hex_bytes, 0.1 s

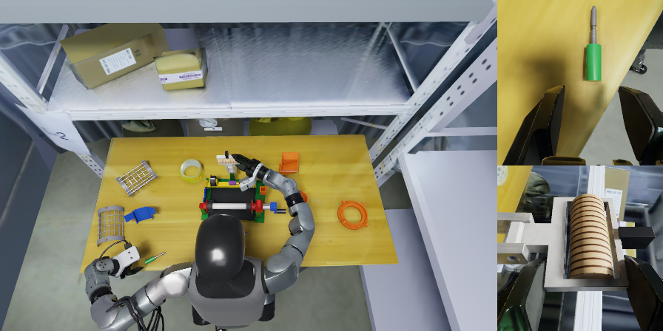R -30 902 496, -85 8 52, -10 -99 -1, 53. L -378 1069 153, 43 86 25, 50 0 -87, 42. Camera 1116, 2 89 46, 100 -2 0

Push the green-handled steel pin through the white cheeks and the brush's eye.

800800800800800800D8B801801865800800800800
